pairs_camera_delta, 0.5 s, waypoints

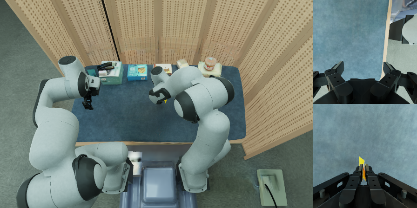R 64 -50 1232, 19 43 88, 92 -38 -2, 6. L -368 -13 961, -1 52 86, 3 86 -52, 85. Camera 1138, 0 -50 -87

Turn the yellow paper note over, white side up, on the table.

R: position x=-134 y=-44 z=+50 rotation rx=+6.1 ry=+4.0 rz=-18.3 grip=-6 | L: position x=+0 y=+0 z=+0 rotation rx=+0.0 ry=+0.0 rz=-0.1
